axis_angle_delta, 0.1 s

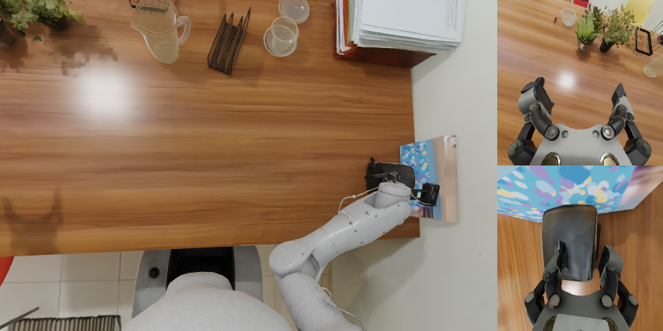R 327 -626 65, 20 -60 -78, -97 2 -26, 71. L 407 590 239, 89 20 -42, 29 -94 17, 111. Camera 303 16 921, 9 -16 -98, 3 -99 16

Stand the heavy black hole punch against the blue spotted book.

right position: 0.0 0.4 3.3; rotation: 0.02 0.18 0.98 3.1; gripper: 7.4
left gripper: 11.0
